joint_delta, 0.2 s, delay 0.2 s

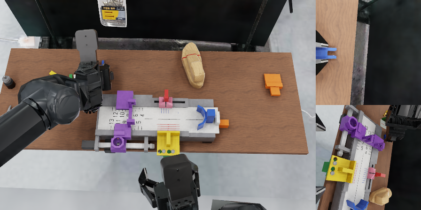R joints -24 -44 77 -128 -66 16 -65, 341 -33 187, 76 24 -61, 29 -96 -1, 84. L joints -47 23 -67 -61 83 19 42, 630 161 111, 69 8 -72, 12 -99 0, 19. Camera 144 -27 936, 42 2 -91, 5 -100 0

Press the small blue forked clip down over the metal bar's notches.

R500500500500500500500501 L496515507465512514523481
